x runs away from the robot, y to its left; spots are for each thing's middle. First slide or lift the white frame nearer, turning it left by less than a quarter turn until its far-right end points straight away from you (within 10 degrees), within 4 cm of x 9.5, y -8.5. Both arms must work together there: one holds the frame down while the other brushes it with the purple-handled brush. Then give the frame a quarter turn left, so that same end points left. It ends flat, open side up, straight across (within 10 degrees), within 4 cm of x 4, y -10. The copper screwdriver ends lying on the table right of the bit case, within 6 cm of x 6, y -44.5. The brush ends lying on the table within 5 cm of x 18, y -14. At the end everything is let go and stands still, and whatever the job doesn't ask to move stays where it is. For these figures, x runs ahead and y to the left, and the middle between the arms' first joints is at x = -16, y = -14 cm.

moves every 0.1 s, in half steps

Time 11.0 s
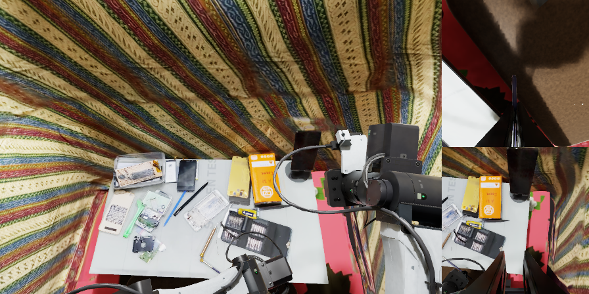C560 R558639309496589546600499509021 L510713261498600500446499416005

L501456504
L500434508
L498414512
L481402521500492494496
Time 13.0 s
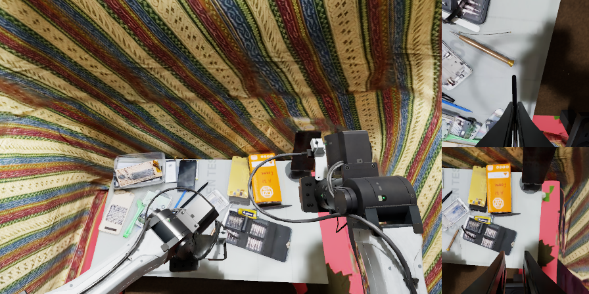C560 R548645307497592540600501506021 L476692280503600500506500400005

R443550483495528496500 L454484522500470492496
R464536489497524497500 L463486518500476494496
R466536490497528497500 L466486515502478494496
R461540490497528497500 L466486515502476494496
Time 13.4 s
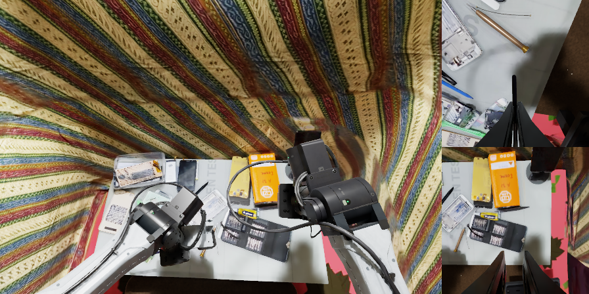C560 R538652304500593536600501497021 L469691284504600501521500402005

R444554485492528498500 L456486520502470492496
R459548490493524496500 L466486517502476492496
R461548492493526496500 L468488517502476492496
R457550489495528496500 L470488518502476492496
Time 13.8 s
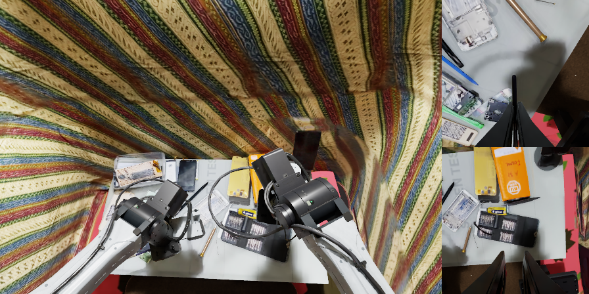C560 R529657301502595531599501490021 L464691287504600502533500406005

R442558485493528496500 L461488524502470492496
R460550488493524496500 L471488519502476492496
R461550490495526496500 L473488519504476493496
R458550487495526496500 L473488521504474493496
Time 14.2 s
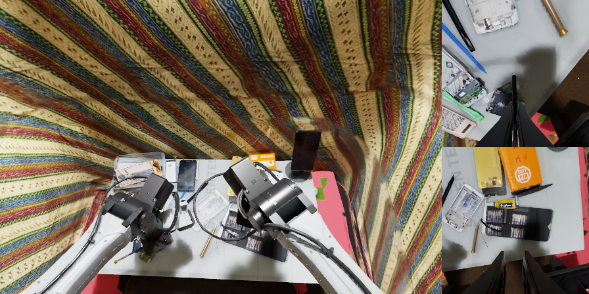C560 R519665299504597525598501480021 L457691291505600502547500412005

R443558481493524496500 L467486528507470492496
R458550485493520496500 L476486524506476493496
R462554487495522496500 L479486527507476492496
R458556485495520496500 L478488531509474492496
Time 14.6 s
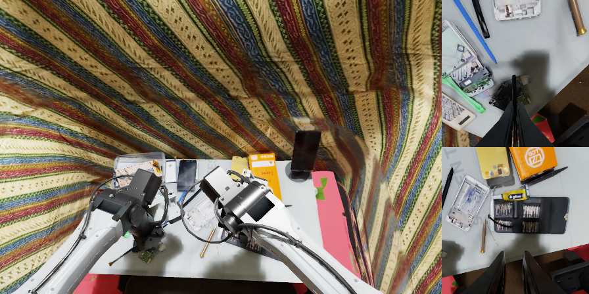C560 R510672297506598521596500472021 L452691293505600503559499419005

R444566479493520496500 L469488539509468492496
R461554484495516496500 L481488534509476492496
R463556483495514496500 L480488538509474492496
R464558481496514499500 L477488543511470493496
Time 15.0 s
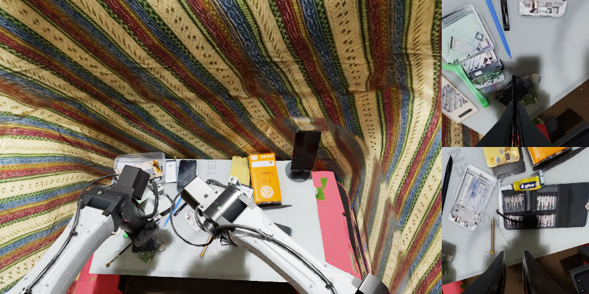C560 R502679296506598519594500465021 L447691296506600505570499428005

R458562479495512496500 L473488546511468493496
R454574478495510496500 L465490552510462495496
R454576480497510497500 L462490557510458495496
R468560482497508497500 L470490550510466495496
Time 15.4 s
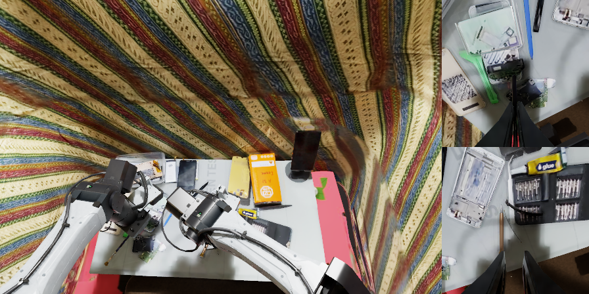C560 R493689293507599516593500462021 L440691302506600507582500443005

R472558483499508496500 L465490552512462495496
R471560485499506496500 L460488555512458495496
R472564481499504496500 L447488565514450496496
R475568480498502493500 L444490569513448498496
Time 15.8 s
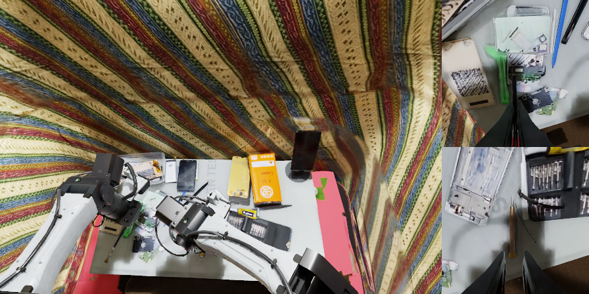C560 R487696292506599515592501460021 L434691307505599510593499462005

R484558483500502494500 L444490567513448498496
R488546486500502494500 L450490562513452500496
R498534487500502494500 L460488550513464500496
R503528489500502494500 L466488544512470502496
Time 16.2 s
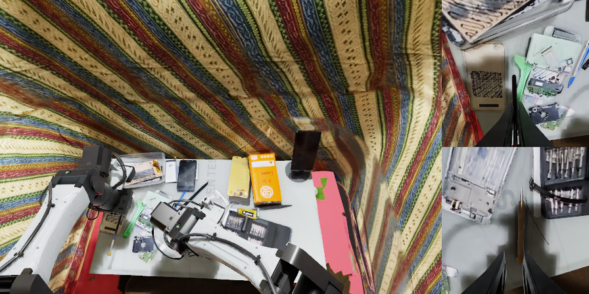C560 R484701291505599515591501459021 L427691314504599513599499483005

R506524487500500492500 L469488541510474501496
R508524486498500491500 L469488541510474503496
R511524485499498489500 L473490536510480503496
R515522486499498489500 L476490530510484503496
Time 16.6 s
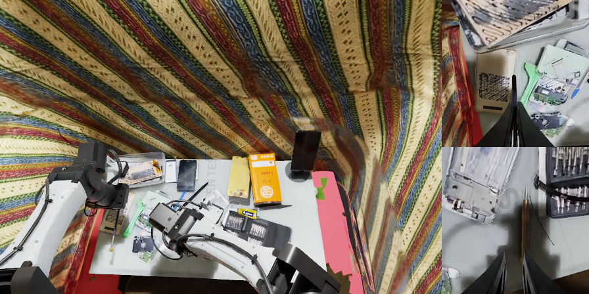C560 R482702291505599515591502459021 L424691317502599514600499493005

R517518486499498489500 L476488530510486503496
R517518486499498489500 L476488532510484503496
R519518485499500489500 L478488533510486503496
R519518485499500489500 L478490531510486503496
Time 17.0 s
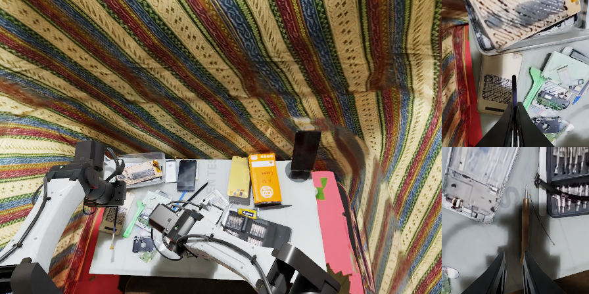C560 R483703290505599515591501459021 L422691319501599515600499500005

R516514488498500491500 L479490529510488503496
R512508495500500492500 L480488525508490502496
R510502501 L484488524508492502496
R508500500 L487488523508496502496
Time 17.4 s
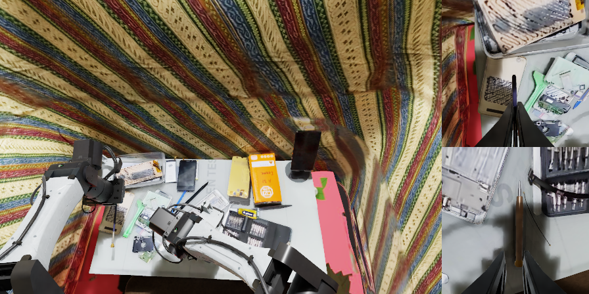C560 R484704290508599515591499459021 L421691320501599516600499504005

R506498500 L488490519507496504496
L488490517507498504496
L488490517507498504496
L491490516506498502496
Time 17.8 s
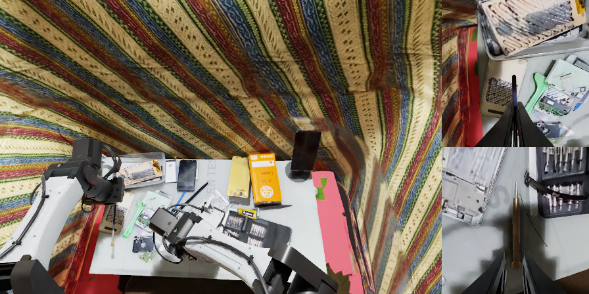C560 R485704289509598515591497459021 L420691321500599517600500504005

L494494513
L496496507
hold
hold
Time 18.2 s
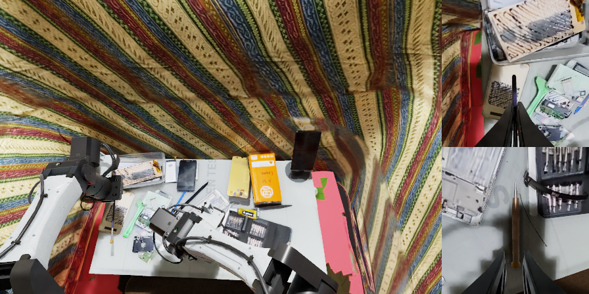C560 R485704289510598515591497459021 L420690322499598519600500505005

hold
R497500497
R494502492499504502500
R495502490
R497504491
R497510495
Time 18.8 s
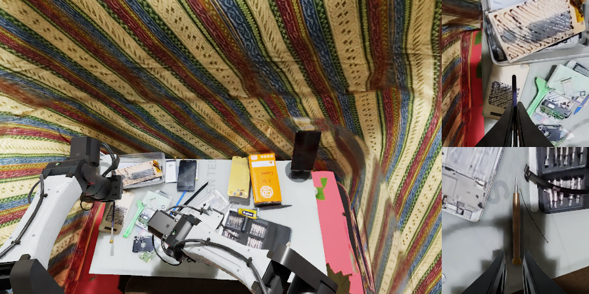C560 R484704288509598515591498458021 L420690322499598519600500505005

R499516496
R501522498
R499524498
R496520501
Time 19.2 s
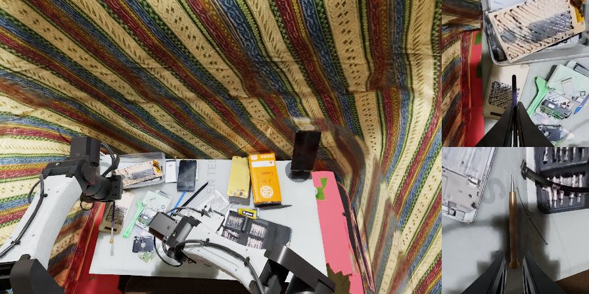C560 R485706288510598514590497458021 L420690322499598519600500505005

R496516501
R496516501
R498518501
R496518501
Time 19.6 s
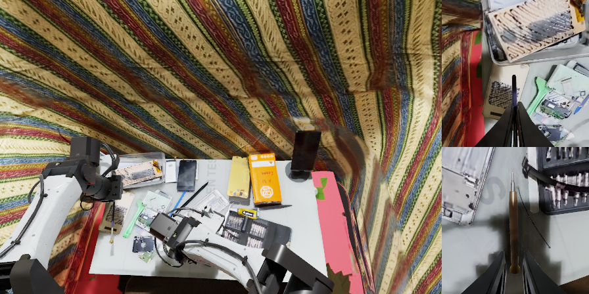C560 R484708288510598515590497457021 L420690322499598519600500505005

R496516501
R496514501
R498510501
R498508501
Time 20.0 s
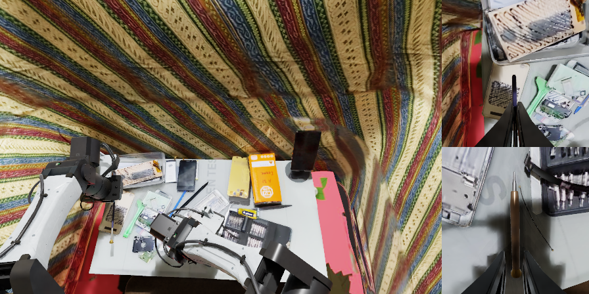C560 R484709288510598515590497457021 L420690322499598519600500505005

R498508499
R498508499
R498506499
R498506499
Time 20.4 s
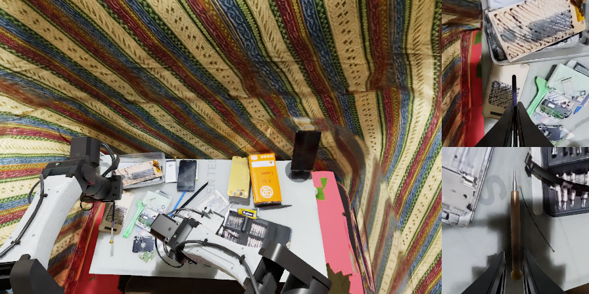C560 R484710288510598515590498457021 L420690322499598519600500505005

hold
hold
hold
hold
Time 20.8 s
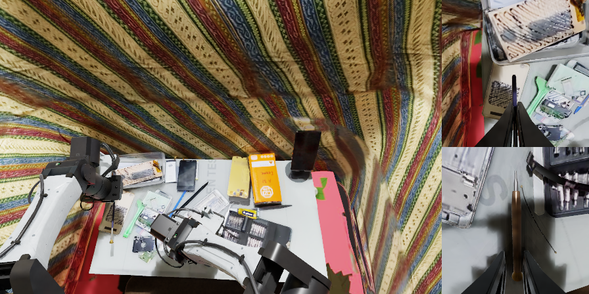C560 R484710288509598515590498457021 L420690322499598519600500505005

hold
R501502498
R503504497
R502504499
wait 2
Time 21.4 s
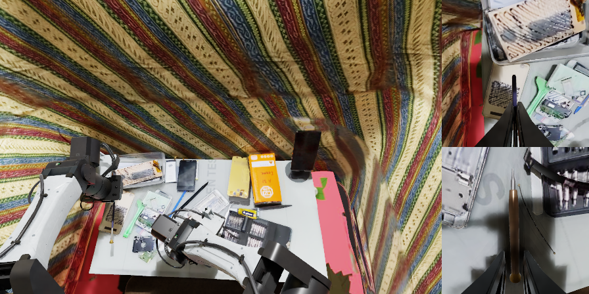C560 R484711288509598514590498457021 L420690322499598519600500505005

hold
R499498502500502500479
R500498500500502500479
R500498500500502500493
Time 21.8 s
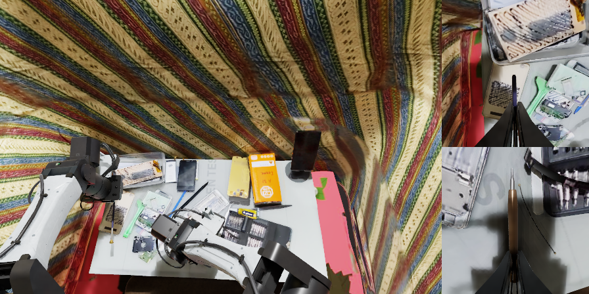C560 R484711288509599515590498457008 L420690322499598519600500505005

R500500500500502500493
R500496500500500500493
R500494500
R500488500
R500482500
R500466500
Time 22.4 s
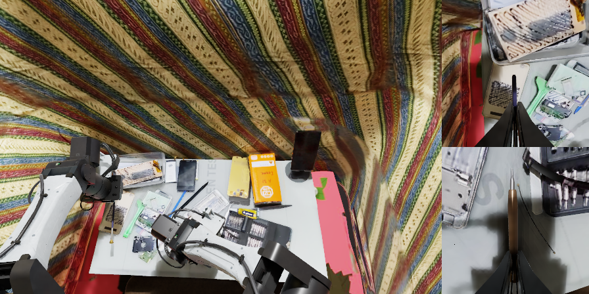C560 R484711288510599514590498457008 L420690322499598519600500505005

R499452502
R501426504
R505406504
R535404502503492505493
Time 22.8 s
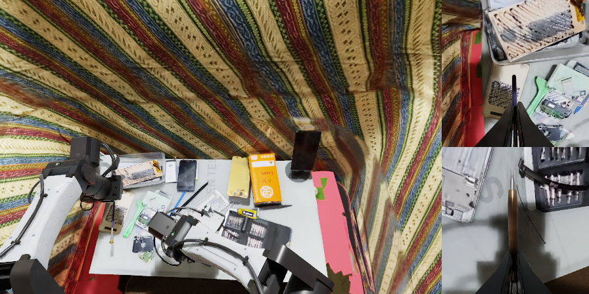C560 R485704287511599513590496457008 L420690322499598519600500505005

R560410501503488505493
R575428502501486502493
R588456499501482498493
R591478496499478498493
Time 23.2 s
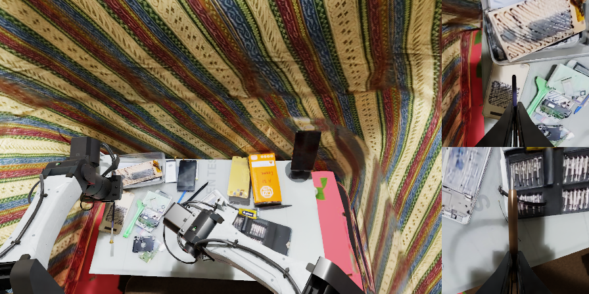C560 R495695288508599514592498460008 L420690322499598519600500505005

R595488495501476498493
R565486499502478501493
R559482505505478504493
R562484508505476506493
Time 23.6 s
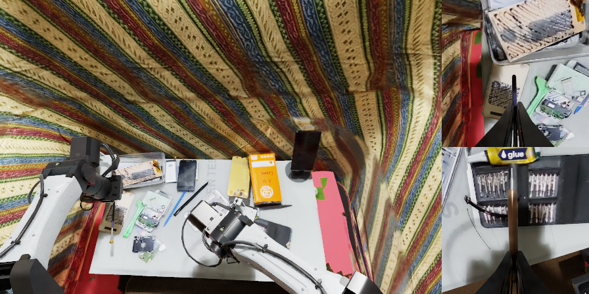C560 R508695287509599513594496467008 L420690322499598519600500505005

R582488506505476506493
R559486505505480506493
R553486505505476506493
R559490505505474504493
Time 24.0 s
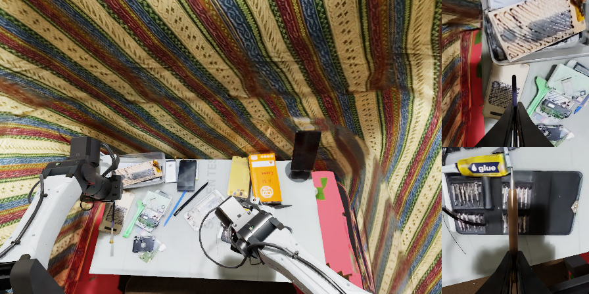C560 R520695287507599513596497473008 L420690322499598519600500505005

R580492505503474503493
R559488505505476504493
R555488506505474504493
R560492501503470503493
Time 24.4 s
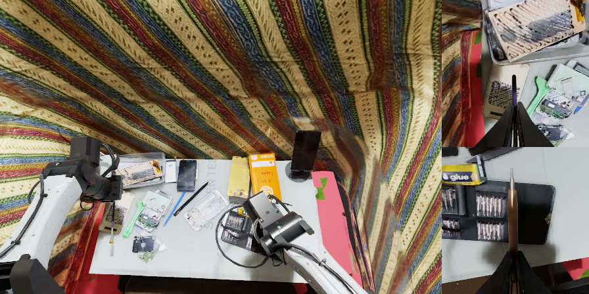C560 R531694288505599514598497480008 L420690322499598519600500505005

R579494501503472503493
R556490502506474502493
R554492502506470502493
R560494501505468504493
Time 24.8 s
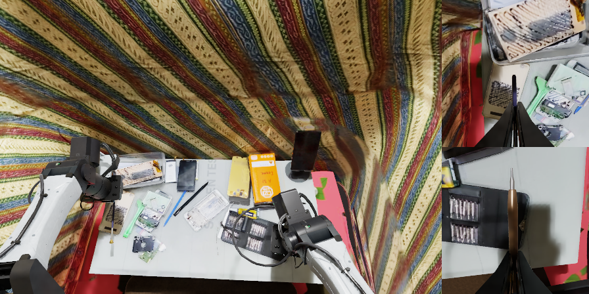C560 R543694288504599514599498486008 L420690322499598519600500505005

R579496503505472504493
R578504505506468502493
R572518505506464502493
R549518504506466502493
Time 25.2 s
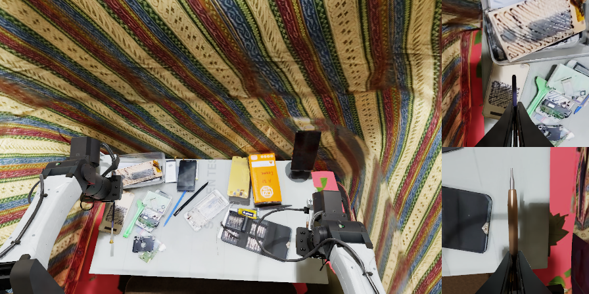C560 R558697287503599512600498491008 L420690322499598519600500505005

R530532511508470502493
R516538517510474501493
R510534516510480503493
R507528519512486502493
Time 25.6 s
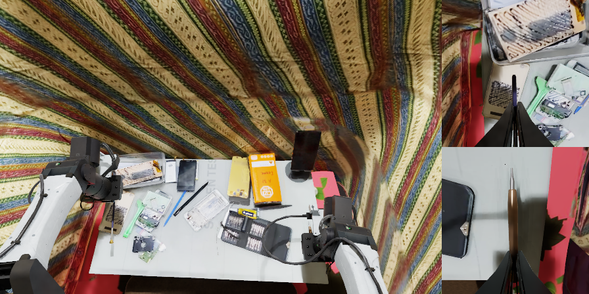C560 R561703285501599510600499500008 L420690322499598519600500505005

R503522524515490500493
R500518521512492502493
R499516518510494501493
R499514518510496501493
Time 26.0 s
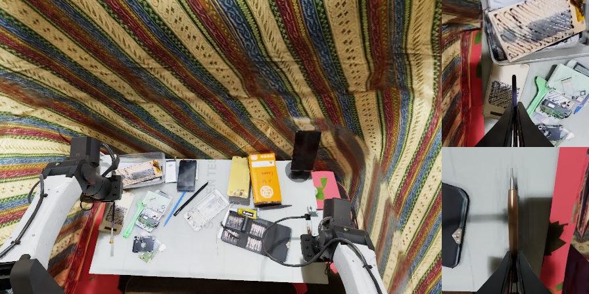C560 R561707286500599512600499503008 L420690322499598519600500505005

R499510516510496501493
R498510514508496500493
R500510515510496501493
R498508514508496502493
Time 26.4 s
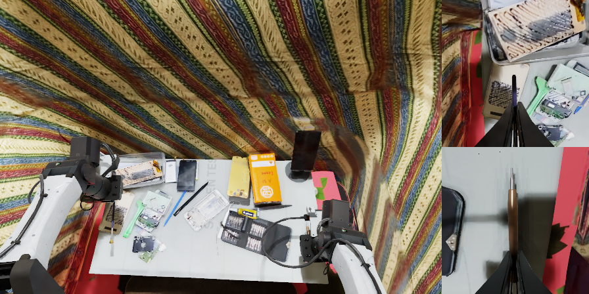C560 R561709286500599513600499503008 L420690322499598519600500505005

R498508512508496502493
R498506514508496502493
R498506512508498500493
R499506510508498502493
